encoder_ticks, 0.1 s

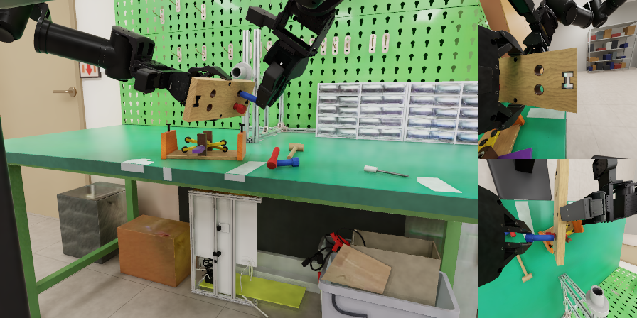R joints -47 -60 62 -114 -29 41 38, 474 -160 159, 27 54 -80, 96 -21 18, 22. L joints -51 35 -78 -82 -46 -35 2, 435 -70 161, 9 -94 -33, 6 34 -94, 96. Camera -280 -426 172, 90 40 -19, 41 -91 0
1509,1369,2757,751,1722,2515,2476,22,1464,2452,1162,1112,1528,1648,2067,96

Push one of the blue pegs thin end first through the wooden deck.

1505,1376,2759,747,1724,2527,2474,0,1464,2452,1162,1112,1528,1648,2067,54
